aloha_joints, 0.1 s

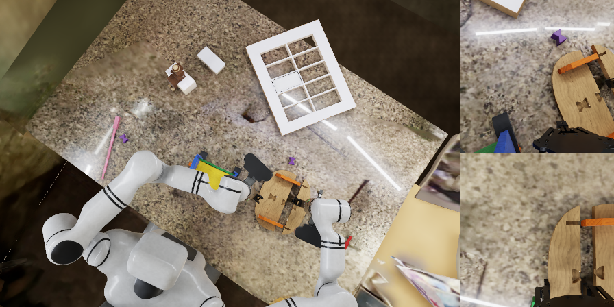R joints 50 67 -121 -69 -97 -90 21, 369 -307 25, 0 1 -100, -9 100 1, 50. L joints -100 -107 133 59 100 74 118, 330 -138 43, 13 -23 -96, -29 -94 19, 3. Camera 292 -54 1163, 10 5 -99, 48 -88 1
[-1.752, -1.870, 2.315, 1.033, 1.741, 1.286, 2.054, 0.05, 0.874, 1.175, -2.108, -1.211, -1.691, -1.563, 0.367, 0.80]

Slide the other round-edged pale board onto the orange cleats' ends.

[-1.752, -1.870, 2.315, 1.033, 1.741, 1.286, 2.054, 0.04, 0.870, 1.188, -2.115, -1.210, -1.700, -1.550, 0.373, 0.13]
